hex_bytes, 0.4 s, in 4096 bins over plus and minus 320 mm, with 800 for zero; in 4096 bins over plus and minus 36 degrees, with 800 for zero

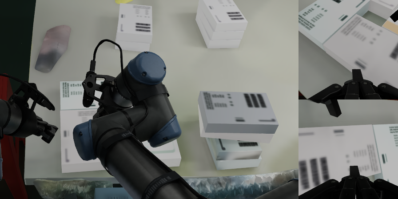R -50 816 766, -36 88 32, 0 -34 94, 0. L -169 851 742, 45 73 51, 75 0 -66, 1. Camera 924, 8 69 72, 99 -11 0

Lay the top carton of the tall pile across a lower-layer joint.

8268257A0800800800FFF86A800788800800800FF4
